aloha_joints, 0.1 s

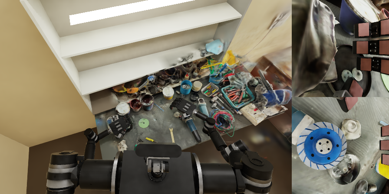R joints 138 -75 -136 -34 144 42 -120, 606 -230 87, -24 81 -54, 95 8 -29, 92, tips -31 89 164, 11 185 206, 6 210 182, 8 230 153. L joints 68 77 88 53 68 70 135, 490 260 34, -14 -75 -64, -97 24 -7, 29, tips -20 -99 155, -30 -132 150, -40 -147 122, -39 -164 95. Camera -111 25 1467, 55 4 -84, 3 -100 -2
[1.195, 1.350, 1.533, 0.922, 1.179, 1.213, 2.362, 0.24, -0.020, -0.099, 0.155, -0.030, -0.132, 0.150, -0.040, -0.147, 0.122, -0.039, -0.164, 0.095, 2.406, -1.308, -2.366, -0.590, 2.510, 0.737, -2.095, 0.78, -0.031, 0.089, 0.164, 0.011, 0.185, 0.206, 0.006, 0.210, 0.182, 0.008, 0.230, 0.153]

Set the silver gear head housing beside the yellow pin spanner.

[1.197, 1.350, 1.533, 0.929, 1.181, 1.211, 2.357, 0.30, -0.020, -0.100, 0.154, -0.031, -0.138, 0.154, -0.038, -0.156, 0.128, -0.037, -0.173, 0.101, 2.406, -1.308, -2.366, -0.590, 2.510, 0.737, -2.095, 0.78, -0.031, 0.089, 0.163, 0.011, 0.185, 0.206, 0.005, 0.210, 0.182, 0.007, 0.230, 0.153]
